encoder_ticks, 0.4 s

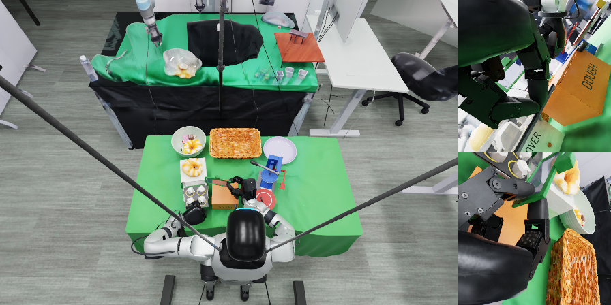R joints -32 -20 48 4 58 13 -41, 328 62 187, 16 99 3, 96 -15 -23, 1, tips -2 84 120, 4 93 121, -40 49 63. L joints -3 76 -53 -3 87 18 57, 226 201 105, 72 2 -69, 0 100 3, 0, tips -11 -85 118, -8 -93 118, -51 -47 58. Camera -164 47 1265, 53 1 -85, 3 -100 1
1679,1818,2599,2091,2713,2194,1576,1,-2,84,120,4,93,121,-40,49,63,2018,2910,1446,2014,3037,2250,2700,0,-11,-85,118,-8,-93,118,-51,-47,58

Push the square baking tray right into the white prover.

1679,1818,2599,2091,2713,2194,1576,0,-2,84,120,4,93,121,-40,49,63,2029,2911,1439,2009,3047,2252,2696,0,-11,-85,118,-8,-93,118,-51,-47,58
